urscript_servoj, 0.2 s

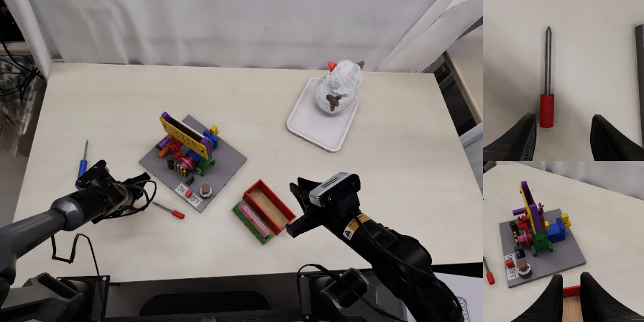R joints 33 37 -40 0 41 0, 191 -177 312, 71 45 -55, 54 -84 1, 13. L joints -31 86 -33 22 31 -92, 238 214 71, 28 7 -96, 67 -73 14, 40. Camera -3 0 859, 41 -11 -91, -2 -99 11
servoj([0.5817, 0.6533, -0.7062, 0.0058, 0.7222, -0.0060]) # right
rq_move(223) # right
servoj([-0.5482, 1.4935, -0.5717, 0.3782, 0.5360, -1.5986]) # left
rq_move(154) # left

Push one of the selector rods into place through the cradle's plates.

servoj([0.5785, 0.6183, -0.6789, -0.0118, 0.7205, 0.0209]) # right
rq_move(225) # right
servoj([-0.5627, 1.5241, -0.5860, 0.3270, 0.5756, -1.5620]) # left
rq_move(156) # left
